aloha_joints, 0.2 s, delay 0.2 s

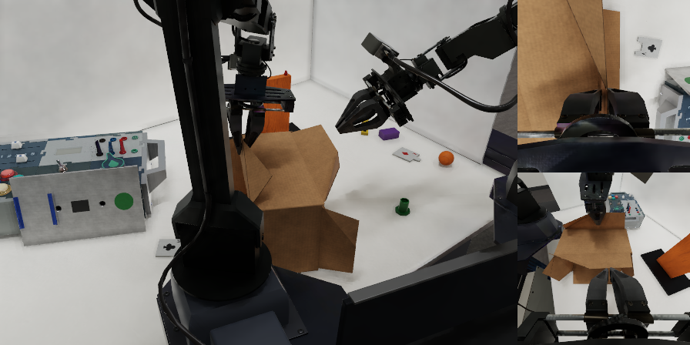R joints 32 -12 56 -90 -32 61, 221 -20 192, 21 79 -58, 97 -26 0, 0. L joints -32 -10 36 7 67 -21, 239 174 186, 1 12 -99, 26 96 11, 3. Camera -395 415 586, 76 -33 -56, -39 -92 0
[-0.553, -0.175, 0.625, 0.123, 1.167, -0.364, 0.04, 0.565, -0.210, 0.983, -1.569, -0.567, 1.070, 0.00]

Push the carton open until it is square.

[-0.528, -0.138, 0.572, 0.128, 1.180, -0.359, 0.00, 0.530, -0.188, 0.955, -1.605, -0.596, 1.078, 0.00]
